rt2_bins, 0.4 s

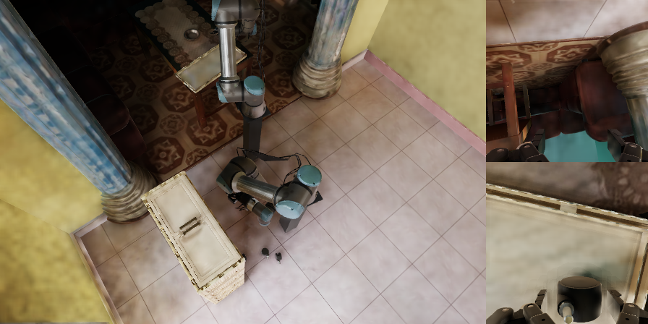R -75 -876 540, 0 0 -100, -85 -53 0, 72. L 297 3 326, 40 -90 -15, 91 38 16, 72. Camera 540 727 2162, -19 -41 -89, -91 42 0

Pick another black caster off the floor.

0 135 134 179 128 128 128 46 128 128 128 128 128 128 46
